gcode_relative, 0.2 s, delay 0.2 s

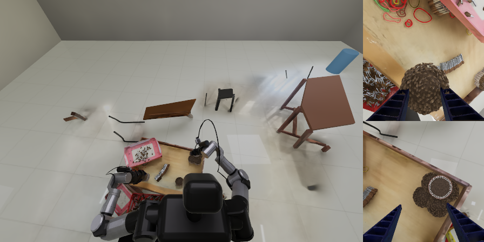R 497 -78 180, 40 28 -87, 29 -94 -17, 81. L 312 363 104, 33 -31 -89, 68 -57 45, 49. Camera -54 62 1333, 62 -1 -79, -1 -100 1

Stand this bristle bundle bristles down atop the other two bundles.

T1 G91 G1 X-16.0 Y14.0 Z10.7 A6.7 B-0.8 C0.9 S82.8
T2 G91 G1 X2.9 Y-26.4 Z8.8 A-7.5 B-0.7 C-0.3 S37.2
